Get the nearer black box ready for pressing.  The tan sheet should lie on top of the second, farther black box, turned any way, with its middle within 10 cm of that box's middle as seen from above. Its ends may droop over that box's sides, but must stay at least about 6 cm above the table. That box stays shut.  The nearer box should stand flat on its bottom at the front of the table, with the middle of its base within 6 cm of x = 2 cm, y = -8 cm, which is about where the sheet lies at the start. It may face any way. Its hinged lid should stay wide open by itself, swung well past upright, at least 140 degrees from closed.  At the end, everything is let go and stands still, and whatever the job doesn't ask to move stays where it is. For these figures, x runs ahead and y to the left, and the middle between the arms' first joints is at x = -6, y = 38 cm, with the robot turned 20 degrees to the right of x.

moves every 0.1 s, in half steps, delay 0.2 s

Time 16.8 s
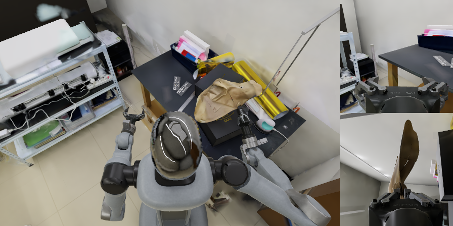C558 R595733411479470593493595529010e630714264 L439778438509527596600502490102e427771275

R490504528
R488502529500502500490
R490504528500502500490
R494504521
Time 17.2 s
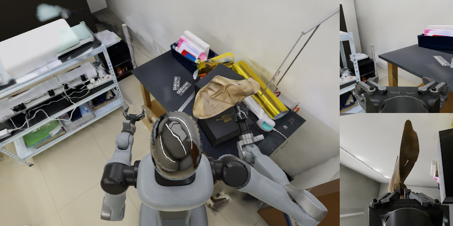C558 R592733417481470593494595529010e632717269 L439778438509527596600502490102e427771275

R496506520500502500490
R498506526500504500490
R495506531498504501490
R494506529
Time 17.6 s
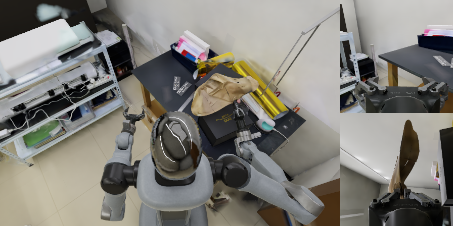C558 R591733422482469594494595530010e633720274 L439778438509527596600502490102e427771275

R494506529497504499490
R495508531
R493504530
R495506531498504501490e491530518
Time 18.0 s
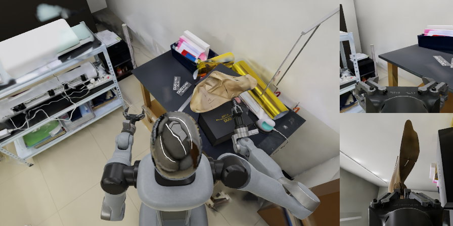C558 R589734428484471594495596529010e632724278 L439778438509527596600502490102e427771275

R498506520e490524509
R500504519498502501490
R501508525495502497490
R501508531495504497490
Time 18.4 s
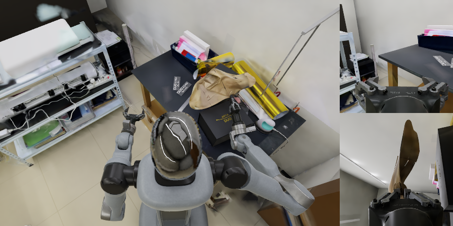C558 R588734432485472595495596528010e631728282 L439778438509527596600502490102e427771275

R499508530496504499490
R499508530496504499490
R499510530494502500490
R501508529494502500490
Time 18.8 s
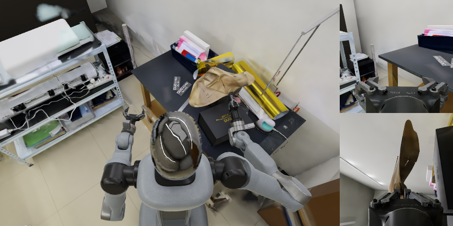C558 R588736438487475596496597525010e631731285 L439778438509527596600502490102e427771275

R501508529496504499490
R502506520e491520511
R500508521496502499490
R501510525494502500490
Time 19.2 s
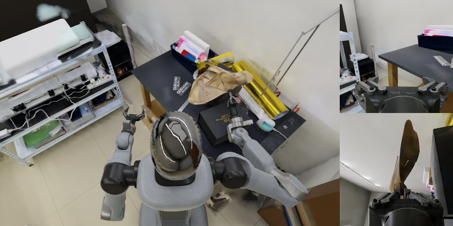C558 R588737443489478597497598522010e630734289 L439778438509527596600502490102e427771275

R503508529496502499490
R503512530496504499490
R503512530496504499490
R503510529494504500490
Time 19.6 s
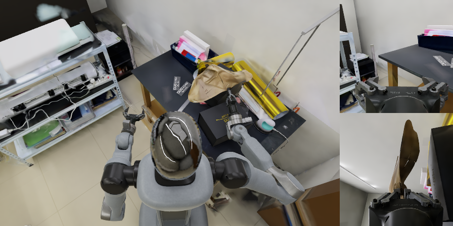C558 R588738449490481598498598518010e629737293 L439778438509527596600502490102e427771275

R503510530494504500491
R501508529496502499491
R502508520
R503516516493502498491
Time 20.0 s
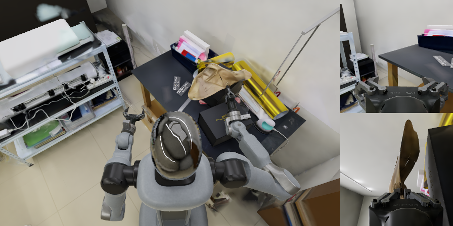C558 R588740454492485598498599515010e628739297 L439778438509527596600502490102e427771275

R501524516489502499490
R502524518489502499491e493510511
R503524518489502499491e493510511
R503522516489502499491
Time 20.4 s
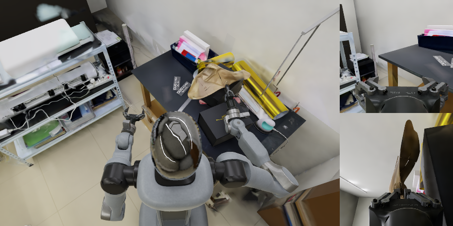C558 R588743458492491599499600509010e627740300 L439778438509527596600502490102e427771275

R503518516491502499491
R502518512491502499491
R504520507491502499491
R503520501492502500491
